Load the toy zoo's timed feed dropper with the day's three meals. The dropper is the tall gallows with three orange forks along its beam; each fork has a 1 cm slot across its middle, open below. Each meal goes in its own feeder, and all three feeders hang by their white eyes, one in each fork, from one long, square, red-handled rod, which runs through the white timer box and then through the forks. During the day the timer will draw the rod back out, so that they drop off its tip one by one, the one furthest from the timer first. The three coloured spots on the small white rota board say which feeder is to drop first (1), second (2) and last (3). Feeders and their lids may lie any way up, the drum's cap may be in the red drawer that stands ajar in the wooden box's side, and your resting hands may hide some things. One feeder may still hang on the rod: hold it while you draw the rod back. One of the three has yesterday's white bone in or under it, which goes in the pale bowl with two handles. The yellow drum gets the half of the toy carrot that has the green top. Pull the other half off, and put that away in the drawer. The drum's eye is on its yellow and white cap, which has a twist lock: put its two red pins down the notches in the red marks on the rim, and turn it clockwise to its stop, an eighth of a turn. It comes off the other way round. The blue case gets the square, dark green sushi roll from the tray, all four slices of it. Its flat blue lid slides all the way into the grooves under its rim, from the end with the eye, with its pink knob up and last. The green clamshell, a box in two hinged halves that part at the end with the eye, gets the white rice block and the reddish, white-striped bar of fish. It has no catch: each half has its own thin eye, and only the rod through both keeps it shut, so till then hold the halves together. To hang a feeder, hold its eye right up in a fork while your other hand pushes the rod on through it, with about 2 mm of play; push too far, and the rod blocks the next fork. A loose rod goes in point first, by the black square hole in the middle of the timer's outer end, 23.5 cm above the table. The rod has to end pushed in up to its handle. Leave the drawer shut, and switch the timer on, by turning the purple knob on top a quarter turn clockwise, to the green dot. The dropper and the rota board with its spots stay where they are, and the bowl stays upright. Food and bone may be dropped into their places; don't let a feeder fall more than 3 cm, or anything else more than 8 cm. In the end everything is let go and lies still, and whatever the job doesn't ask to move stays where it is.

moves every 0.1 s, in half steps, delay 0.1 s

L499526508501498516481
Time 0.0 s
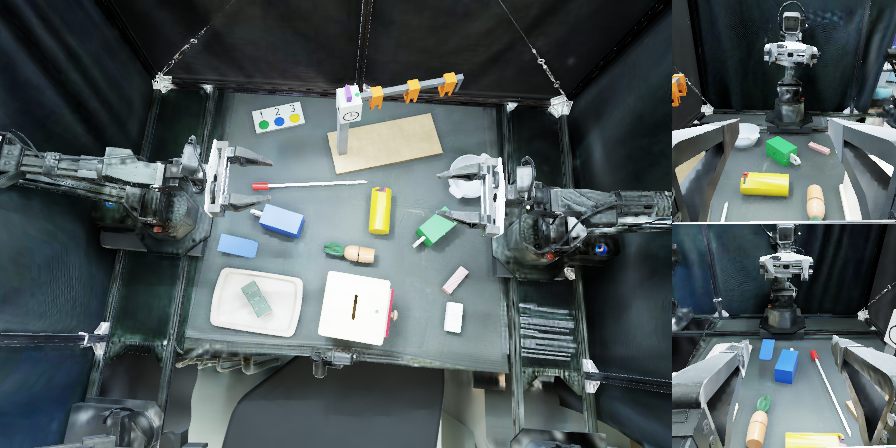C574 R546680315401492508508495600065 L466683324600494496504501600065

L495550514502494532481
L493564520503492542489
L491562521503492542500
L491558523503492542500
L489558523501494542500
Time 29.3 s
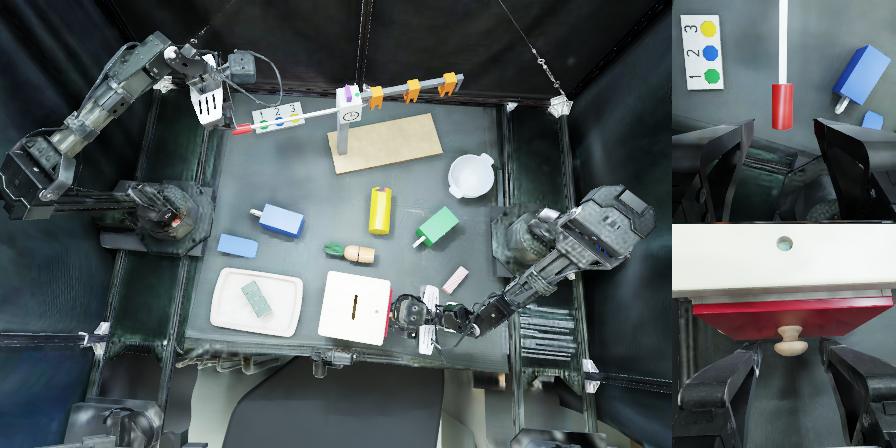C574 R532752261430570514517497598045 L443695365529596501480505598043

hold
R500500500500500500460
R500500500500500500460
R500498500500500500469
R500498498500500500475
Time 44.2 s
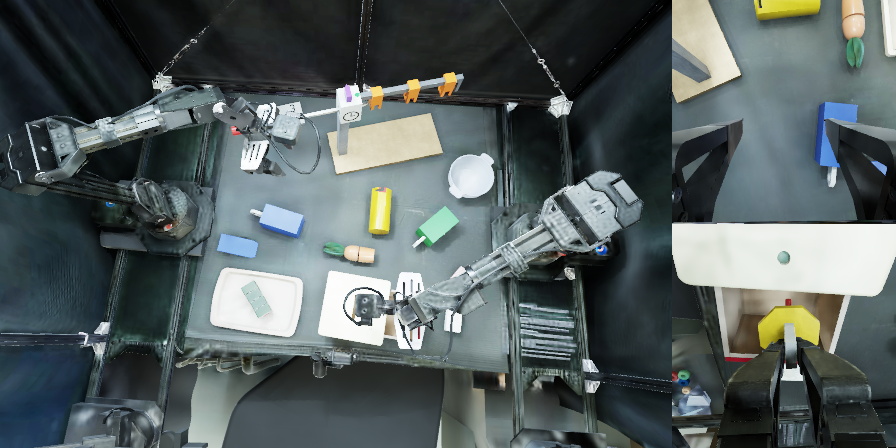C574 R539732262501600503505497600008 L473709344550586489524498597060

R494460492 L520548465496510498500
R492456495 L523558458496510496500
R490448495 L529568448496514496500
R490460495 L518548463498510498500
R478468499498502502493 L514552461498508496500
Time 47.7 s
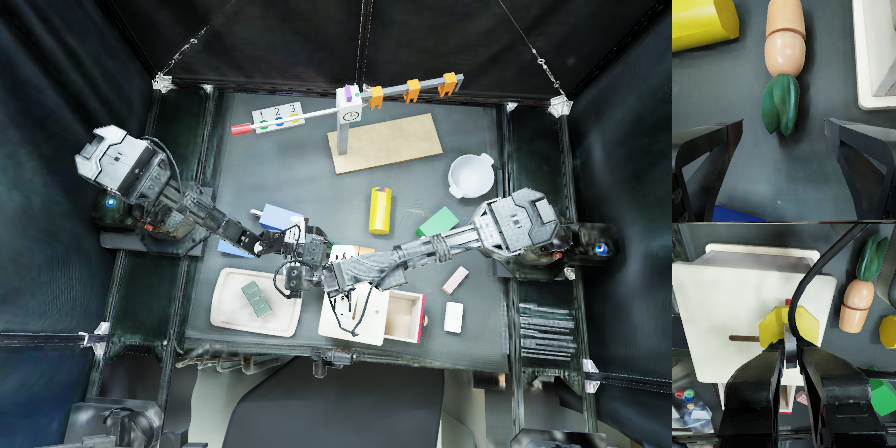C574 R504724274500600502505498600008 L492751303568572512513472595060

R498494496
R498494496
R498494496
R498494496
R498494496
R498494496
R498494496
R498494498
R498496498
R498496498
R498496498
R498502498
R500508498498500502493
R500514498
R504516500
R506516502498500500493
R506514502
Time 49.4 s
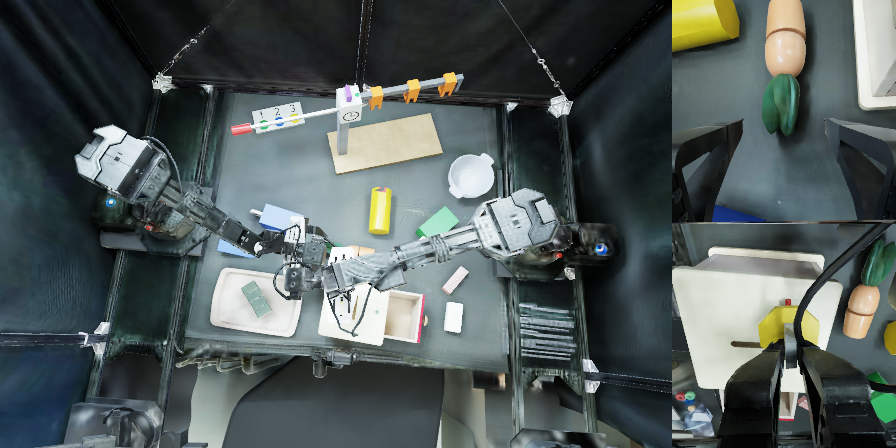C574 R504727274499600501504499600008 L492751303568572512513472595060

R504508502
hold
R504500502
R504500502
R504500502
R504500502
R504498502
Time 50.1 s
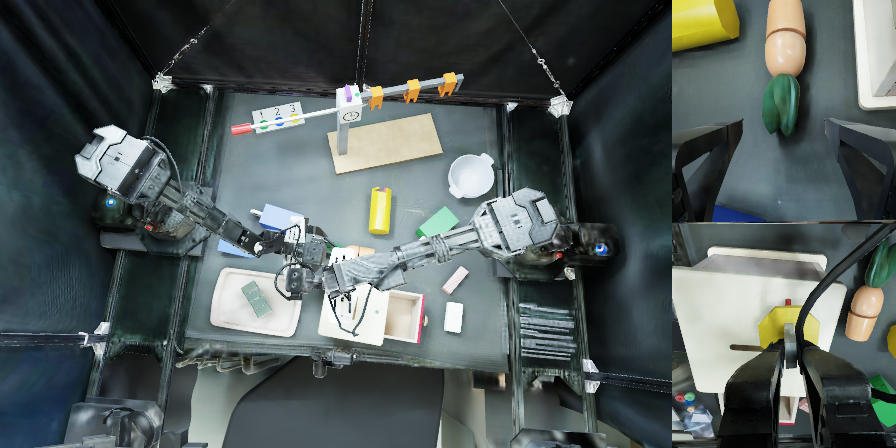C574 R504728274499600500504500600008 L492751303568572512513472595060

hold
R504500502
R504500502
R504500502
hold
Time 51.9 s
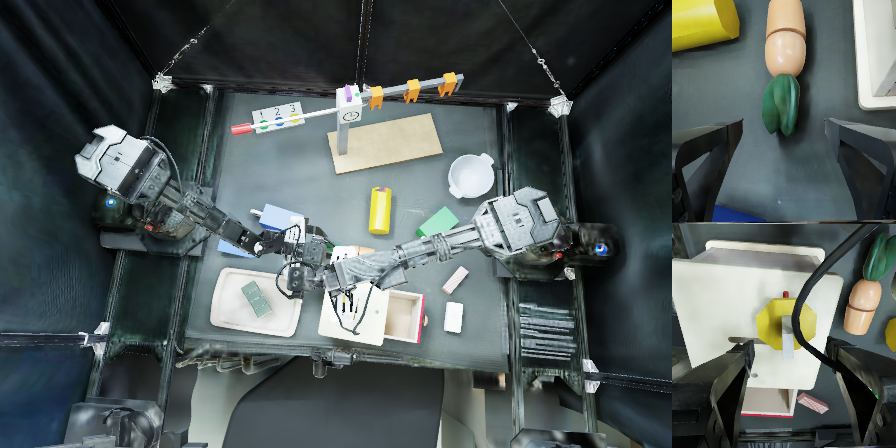C574 R505726274500600500504500600057 L492751303568572512513472595060

R507442516493494508500
R520444533487490517500
R532452554484492527500
R534466566484496533500
R523482549490498525500
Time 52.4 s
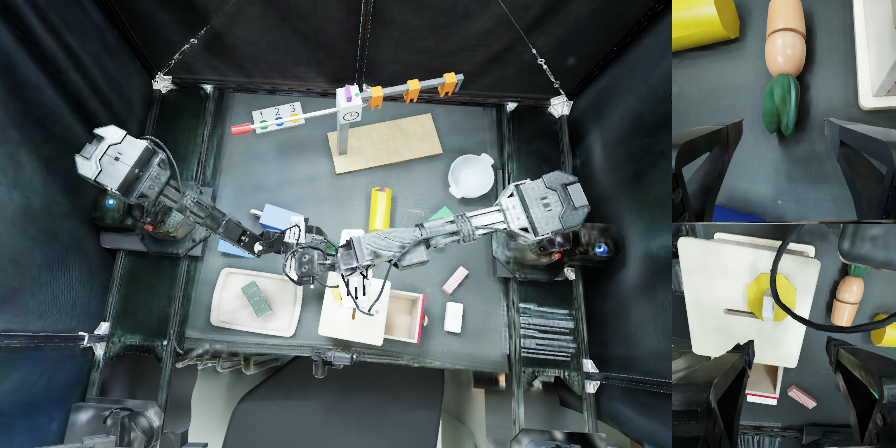C574 R509716280490599493498507600057 L492751303568572512513472595060

R521500547492504527500
R527516548490506531500
R527536548488510535500
R523552549486514535500
R516552533490512525500
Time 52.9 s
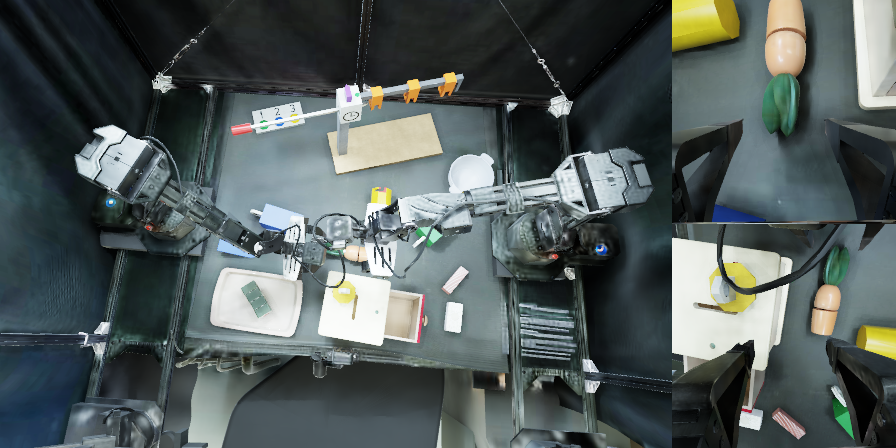C574 R515718292468594486499515599057 L492751303568572512513472595060

R517556521491514519500
R519566519491514515500
R521572519491514515500
R523576523493518512500
R525576522495518510500
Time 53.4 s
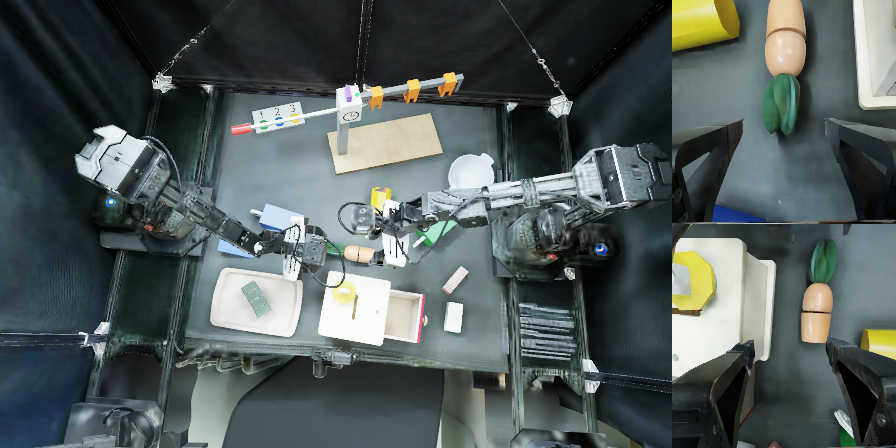C574 R520731297453587484506522597057 L492751303568572512513472595060

R523568517497516508500
R519560515498514506500
R515552513498512502500
R513550511498510500500
R511546509500508498500
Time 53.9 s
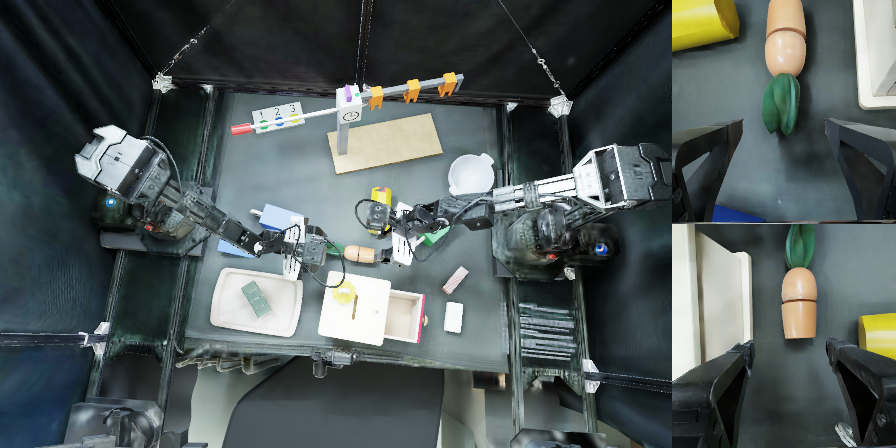C574 R524742300446583487515525596057 L492751303568572512513472595060

R508536507
R502534502
R496532500
R494532498
R494530496
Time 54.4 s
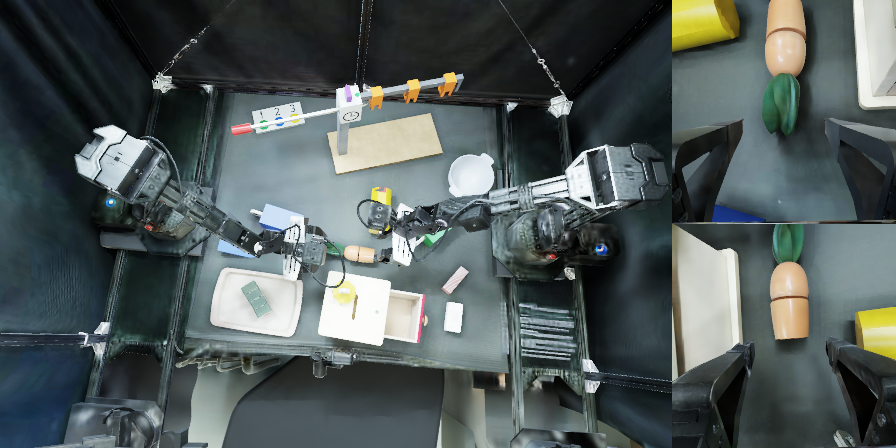C574 R524747301445583489517525595057 L492751303568572512513472595060

R492528497
R490526497
R492520497
R494514498
R494510496
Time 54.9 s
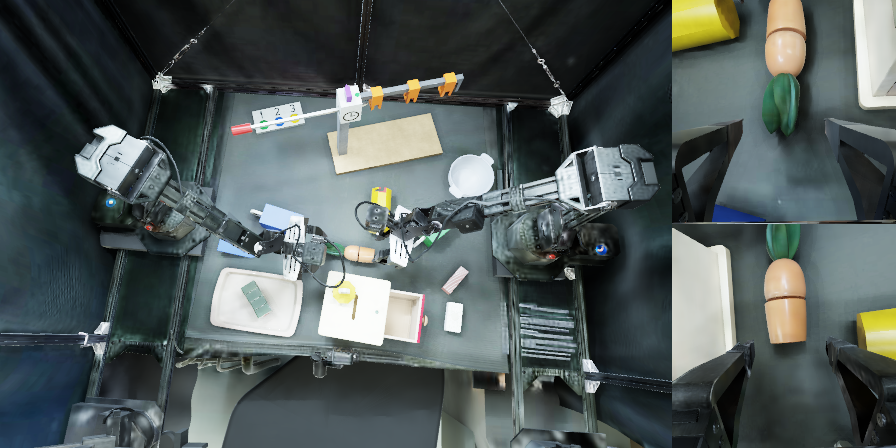C574 R523751301446583489518525595057 L492751303568572512513472595060

R494508498
R494508498
R494508498
R496510498
R496510498
R498508498
R496506498
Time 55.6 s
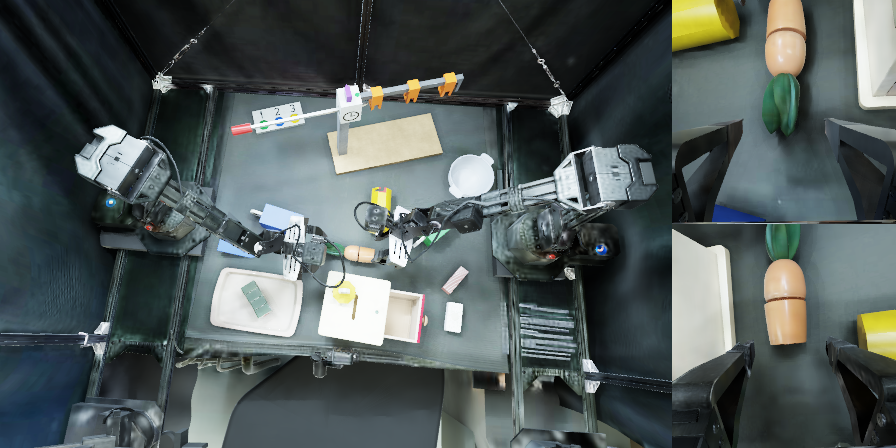C574 R523751301446583489518525595057 L492751303568572512513472595060

R496506498
R496506498
R496504498
R498506498
R498504498
R498504498
R498504498
R498504498
R498502498
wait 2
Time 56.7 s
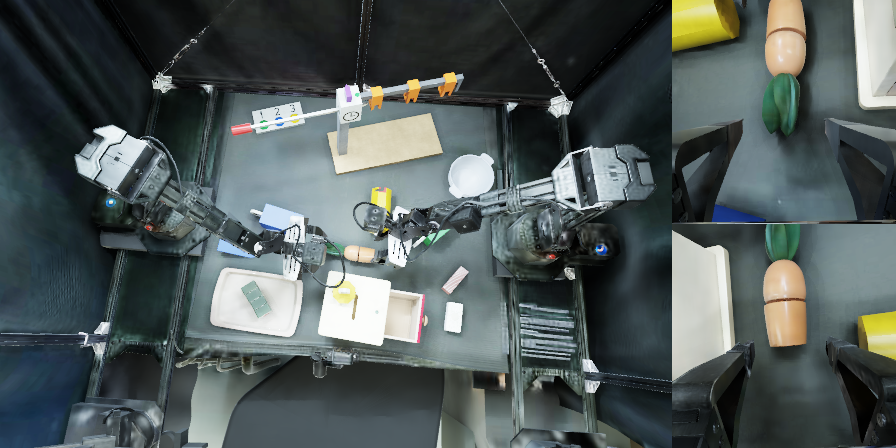C574 R523752301446584489518525595057 L492751303568572512513472595060

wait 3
R494510494 L508510499
R488520493 L516518499
R490516495 L514518501
R490514497498500500500 L516518501
R490514497 L518518501498500500500
R488516497 L520520501
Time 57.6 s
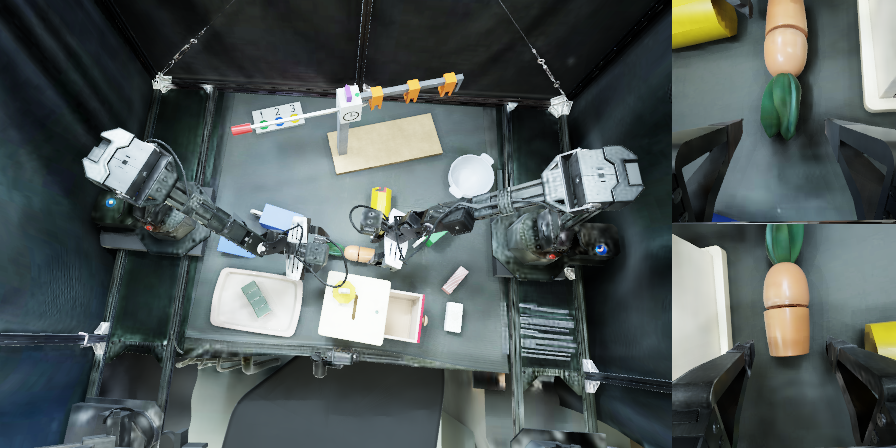C574 R521755300446584488518525595057 L493754304568573512513472595060

R492510499 L516514499
R494510498 L514512499
R492510497 L514512499
R492512497 L516514499
R492512495 L516516499500502502500
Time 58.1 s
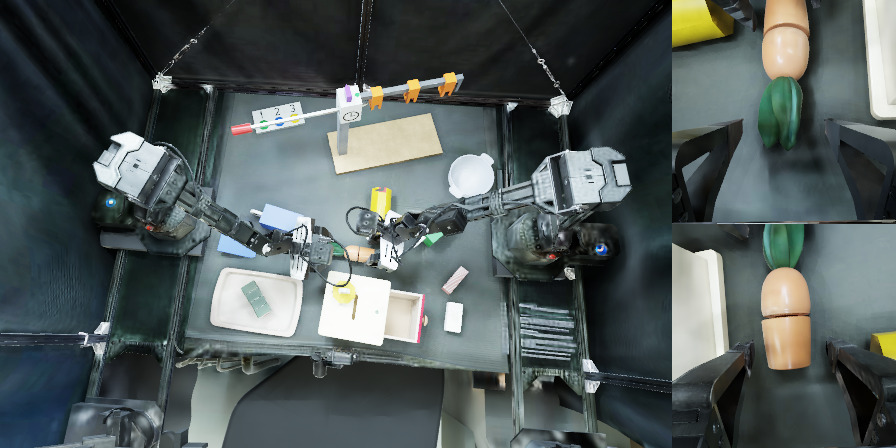C574 R519758300446584488518525595057 L496756304568573511513473595060

R494508496 L514512499
R498504496 L510506499
L506504498
L506502500
L506502498
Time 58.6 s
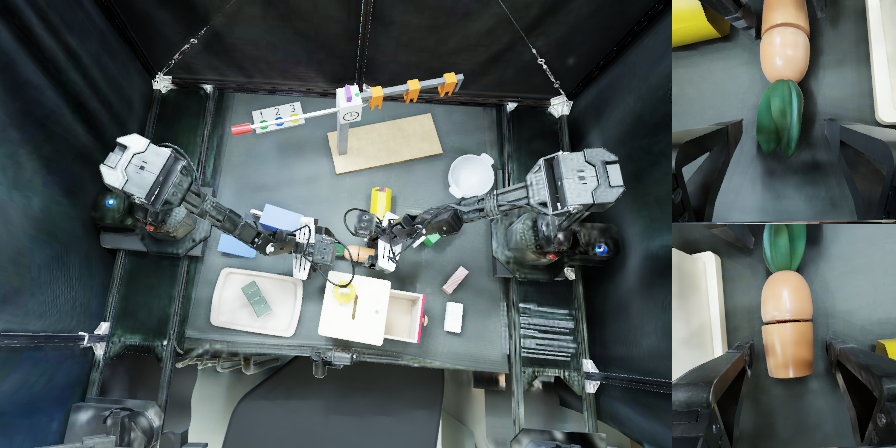C574 R518759300446584488518525595057 L497758304567573511514473595060

L506502498
L506502498
L506502498
L506502498
L504502498
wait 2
R500500500498500500460 L502500500500500500460
R500500500498500500460 L502500500500500500460
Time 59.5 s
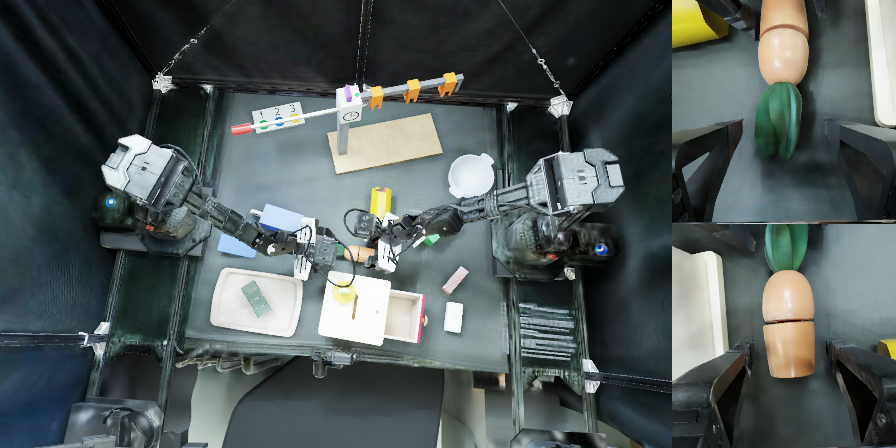C574 R518759300446584488518525595050 L497758304567573511514473595054

R500500502498502500460 L500500500500500500460
R500500506498502500463 L500500498500500500469
R500500506500502500463 L498500498500500500469
R500500506500504500463 L500500500500500500469
R500500506
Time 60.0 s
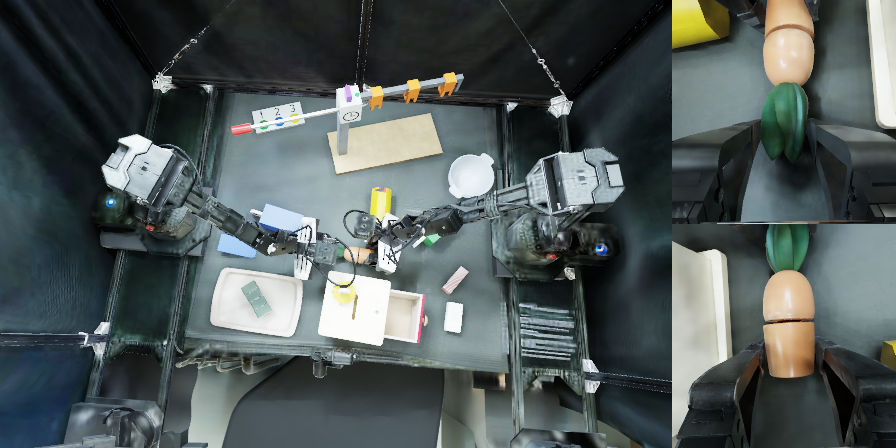C574 R518759299446583487517526595037 L498758304567573511514473595031

R500500506
R500500506
R500500506
R500500506
R500500506
R500500506
R502500506
R502500506
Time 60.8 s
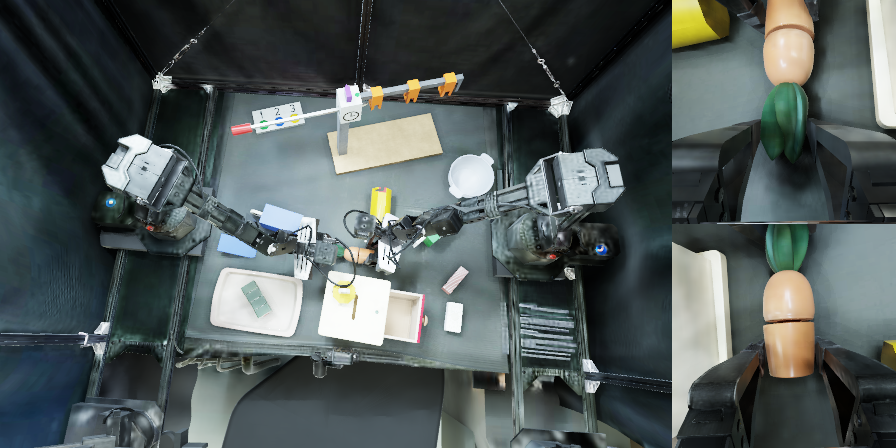C574 R518759299446583487517526595037 L498758304567573511514473595031

R502500506
R500500504
R500498504
R500500504
R512496501 L490496501
R520490501 L482494503
R524488498 L476492504
R520492499 L478496501
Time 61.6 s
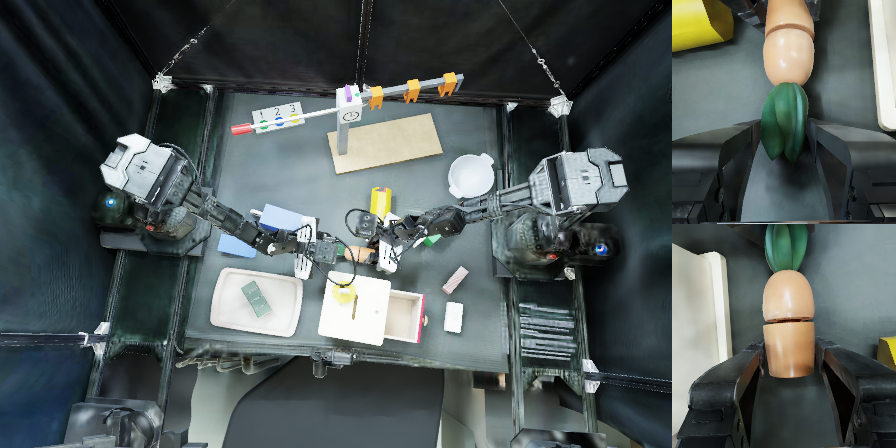C574 R518758299445583489518525595037 L498757305568572511513473595031

R524498496 L472500500
R526498494 L472502500
R522492495 L476494498
R522490493 L478490497
R520492493 L480492497
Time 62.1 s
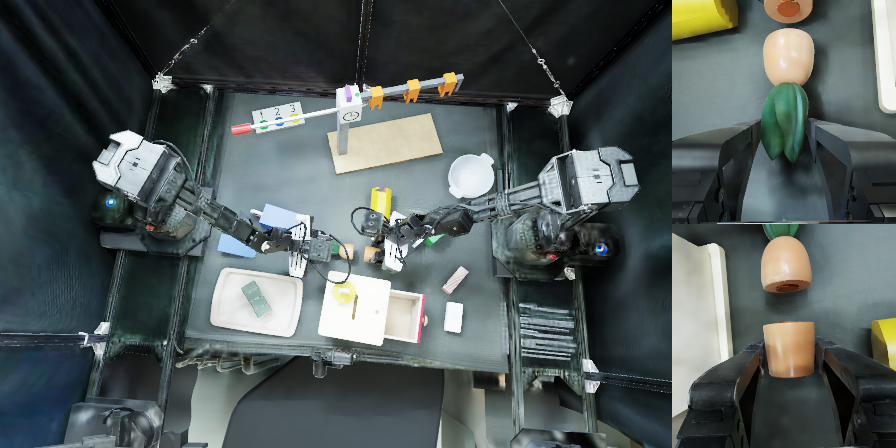C574 R522756300445583489520526595037 L494756306567573512512474596031

R515494491 L486494495
R511498491 L490496497
R507498492 L492496497
R507500492 L492496499
R507500492 L490498499
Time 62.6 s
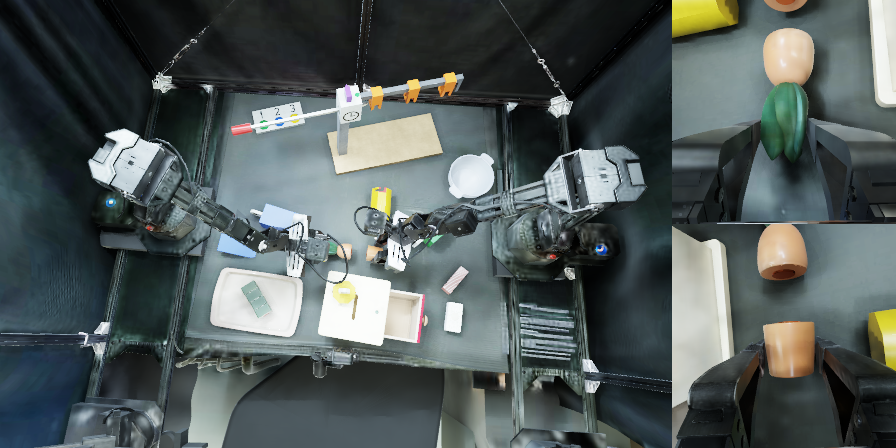C574 R523755300445583489520526595037 L493756306567573511512474596031

R507500492 L492498499
R507500492 L492496499
R507500492 L494496496
R506500494 L492498499
R504500494 L492498499
L492498499
R504500498 L494496496
R504500498 L494496498
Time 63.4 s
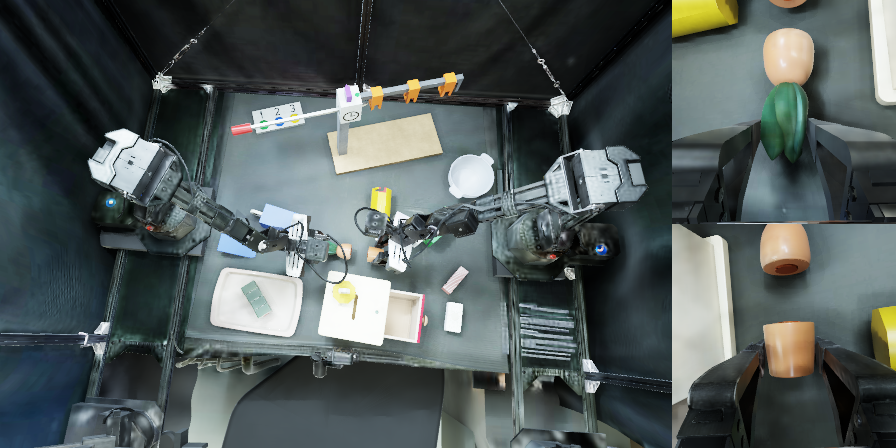C574 R523755299446583488519526595037 L493756306567573511513474596031

R504500498 L494496496
L494496496
L494496496
L494496496
L494496496
L494496496
L494496496
R500482500 L494478496
R498460500 L494460496
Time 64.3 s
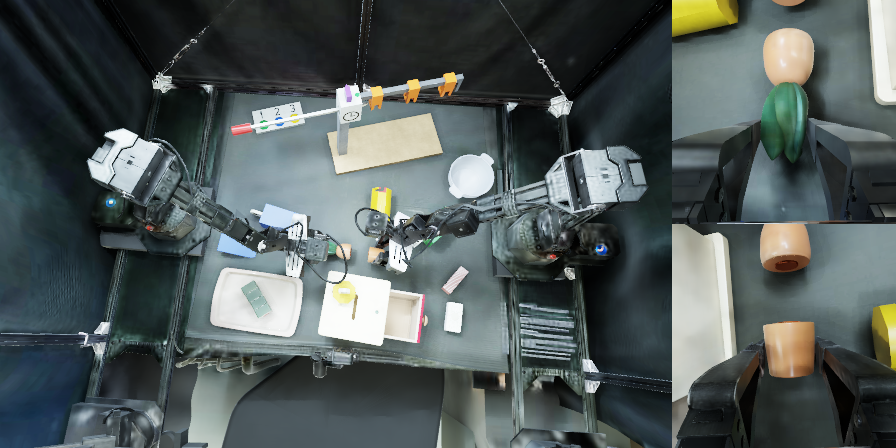C574 R524755299446583488519526595037 L492755306567573511513473595031

R506438498498498494490 L497458522500510498490
R508422494497494488490 L499464544502520498490
R504442498499496490490 L499482546502516500490
R505444492501496486490 L497486542504518500490
R509436481501496480490 L494484532504524500490
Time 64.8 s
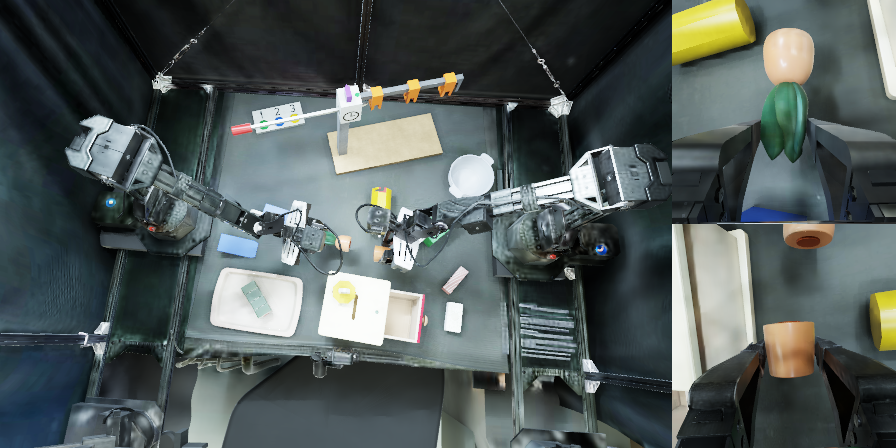C574 R527744297453587485519526594037 L492748311569572506523471593031

R510422473501494478490 L492482535506526500490
R512424463503494478490 L486480539506528502490
R511428455504494476490 L482476531508532503490
R507444459505494482490 L485480523508526501490
R505454452507494482490 L481478519512526505490
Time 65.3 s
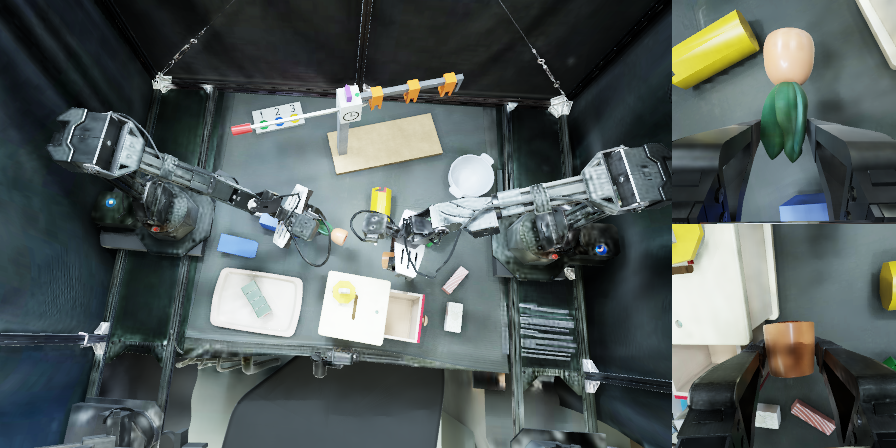C574 R531730290471594485520522596037 L490743317569572494543466584031

R504458444509496479490 L477474519514532507490
R506468432511494479490 L473470524523534511490
R506478430511494479490 L476468526527534510490
R506490432513496481490 L481464521531532510490
R508498431513496481490 L483466523531528510490
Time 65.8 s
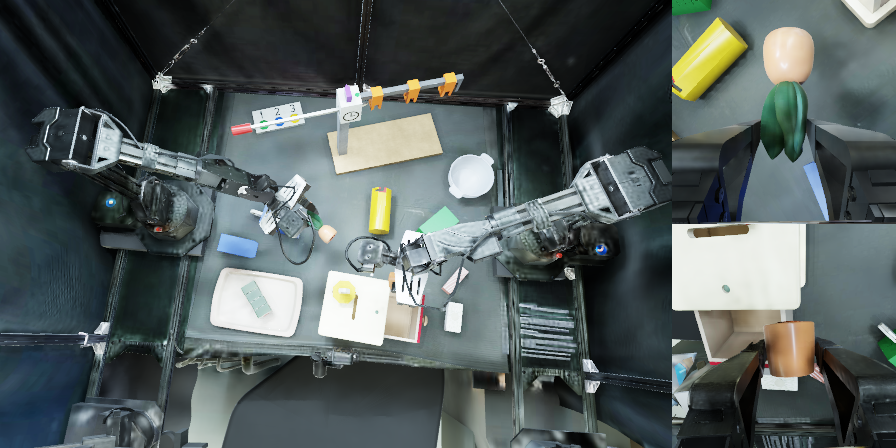C574 R534723276486599490518512598037 L485737320562578488564459565031

R510508429515496483490 L485466521533526510490
R510516429515496485490 L485466521533524510490
R506528443511498489490 L487466519535524510490
R503538460507500492490 L489468515535524510490
R499548480506502496490 L491470511535522510490
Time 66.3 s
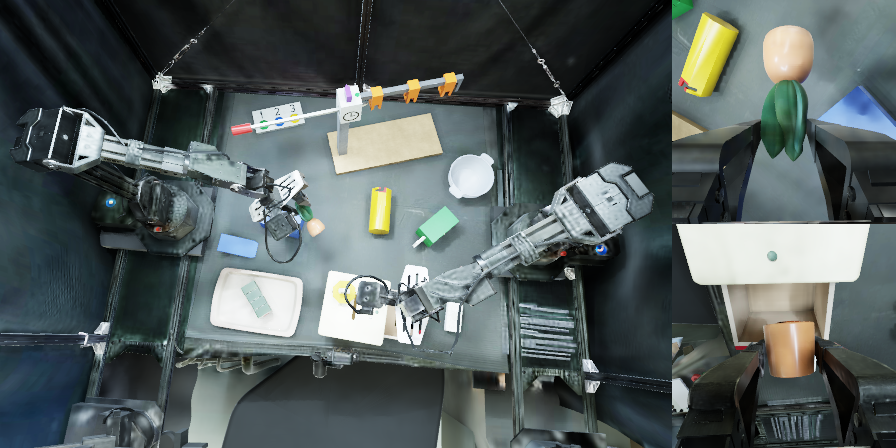C574 R538726262498600499515501599037 L480731324553585497579452538030

R493550490 L491470511535520510490
R496556496 L493470508537520510490
R496560500 L495470510537520510490
R498562502 L495472508537518510490
R498562502 L495474508537518510490
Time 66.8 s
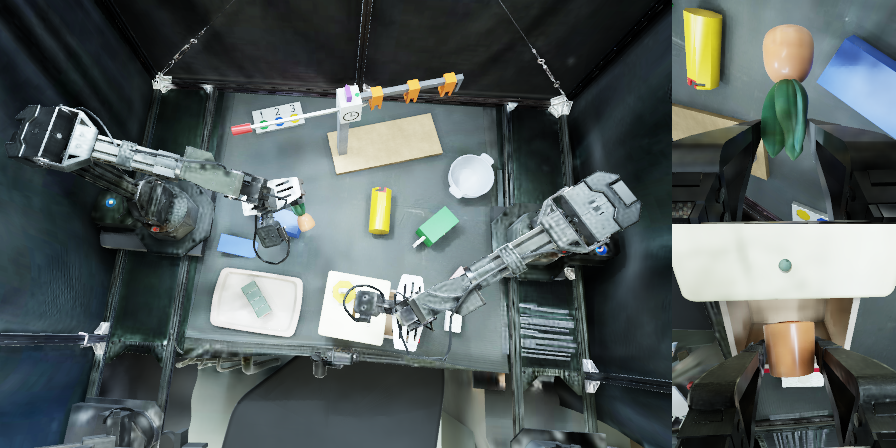C574 R538736260499600500515500599037 L476726326546588513587452510030

R498560502 L496474506537518510490
R498560502 L496476506537518508490
R498544504 L500482504524510504490
R498524502 L500484502524510506490
R498512502 L498482504531514508490
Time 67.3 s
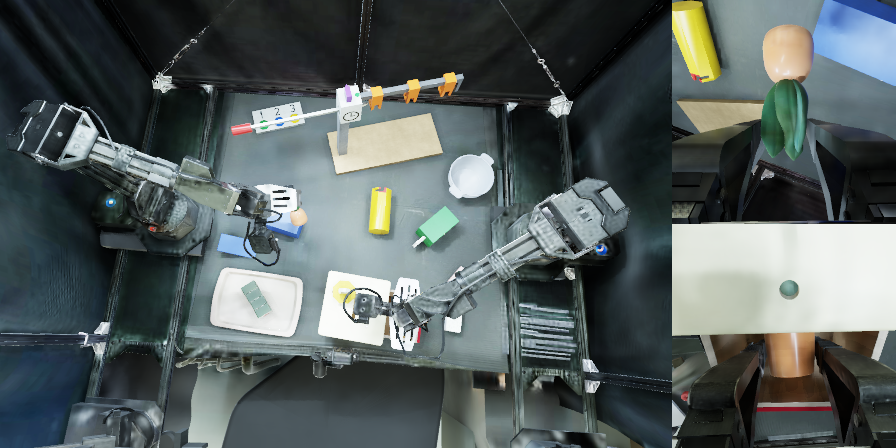C574 R538747260499600500515500599037 L474722328543585529590459487030

R498508504 L498482502537518510490
R498508504 L498484500539518510490
R498508504 L498482502539518510490
R498508504 L498482502539518512490
R498508504 L498484502541518511490
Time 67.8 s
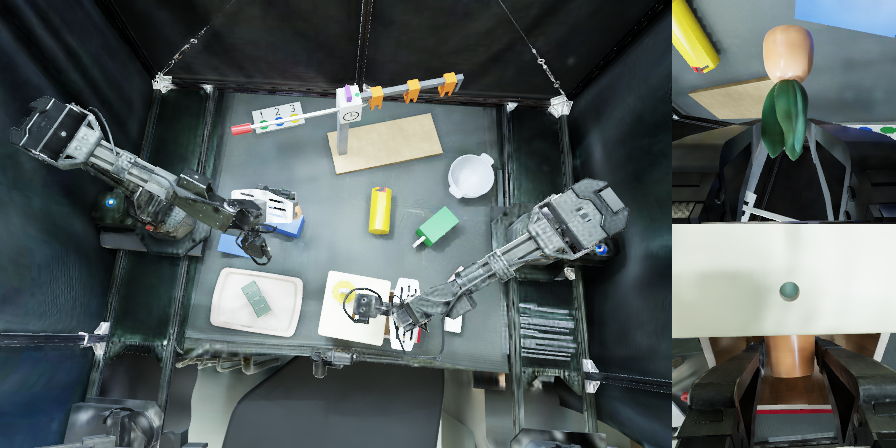C574 R538747260499600500515500599037 L472718328543578545589471466030

R498508504 L498484500541518511490
R500508502 L496486500541518511490
R498504504 L496488500543516511490
R498502502 L492492501543516513490
L492492503543516515490
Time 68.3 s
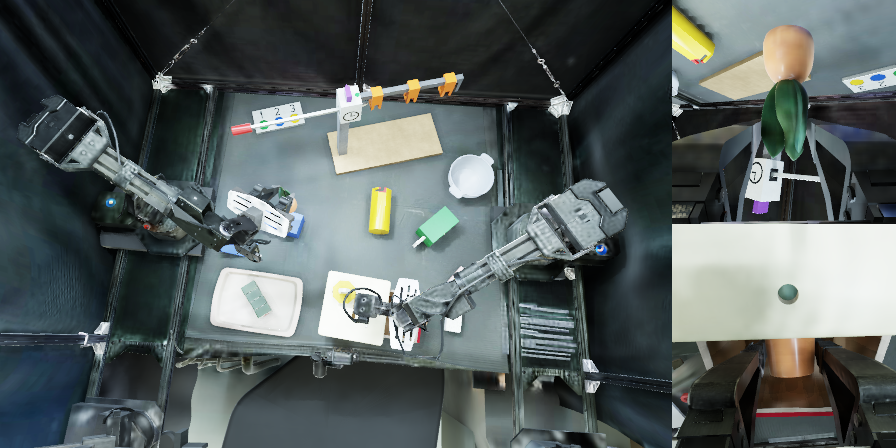C574 R538748260499600501516499599037 L471714328545566560585489448030

L494496502529510510490
L496502504516504507490
L498504502508500503490
L500506502506500504490
L500506502506500504490
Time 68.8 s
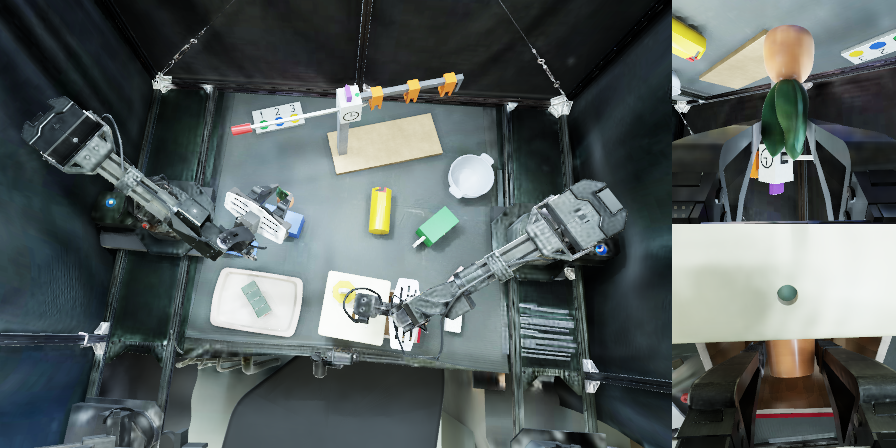C574 R538748260499600501516499599037 L470713328546559566582501443030

L500506502
L500504502
L500504502
L498504502
L500504500
L500506500
L498506502
L500506502
R498500502500500500514 L500504502
R498500500500500500513 L500504502
R498500502500500500512 L500506502
L500504502
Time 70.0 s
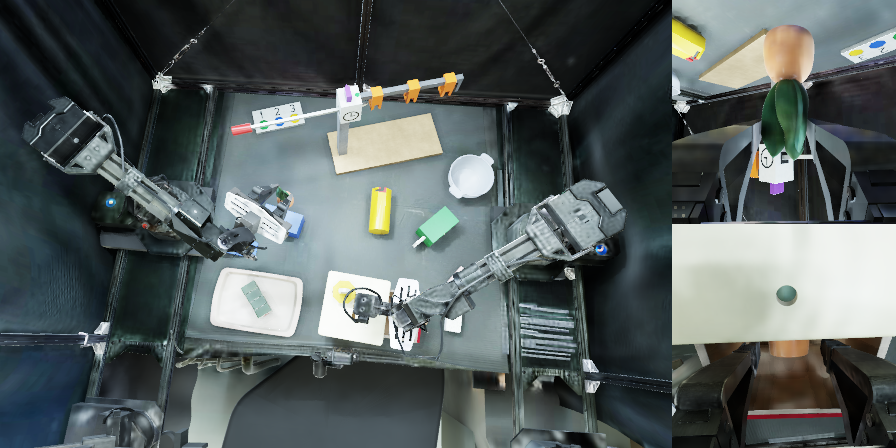C574 R538748260499600501516499599048 L470713328546559567582501443030

L500504502
L500504502
L500506502
R500480500 L500506502
R500462500
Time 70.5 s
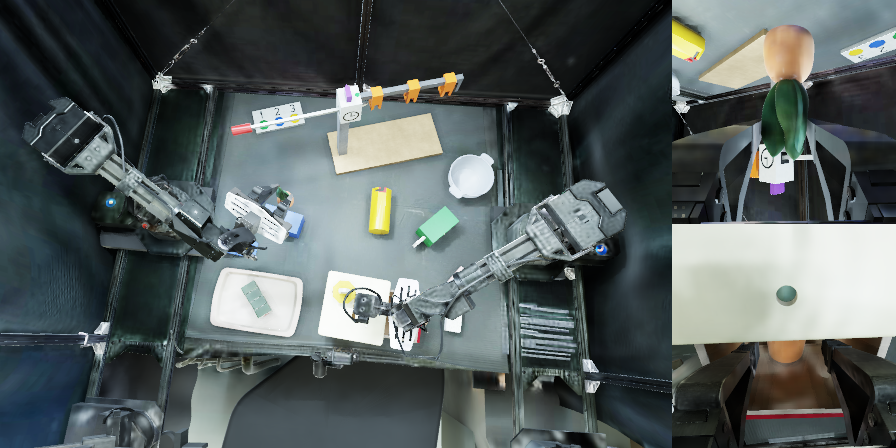C574 R538748260500600501516499599049 L470713328546559567582502443030

R498446500
R496434498
R496432498
R496432498
R496434502496502504500
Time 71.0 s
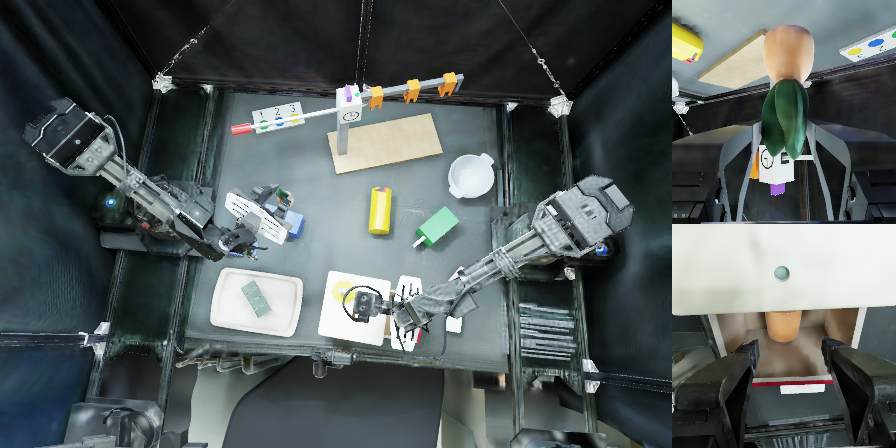C574 R538739261501600502516498599049 L470714328545558568582503443030

R494436506496506504500
R490452527496520502500
R485466547496534500500
R480476563496542500500
R480482567496544500500
